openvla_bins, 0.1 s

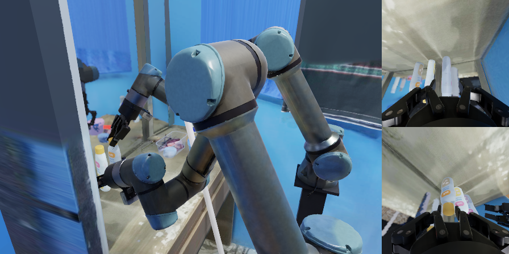R -302 54 1058, -52 85 11, 43 36 -83, 42. L -301 171 901, -67 23 71, -64 31 -70, 67. Camera 645, 0 -91 -41

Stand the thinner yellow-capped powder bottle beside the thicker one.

128 127 128 128 128 128 165 128 128 128 128 128 128 196
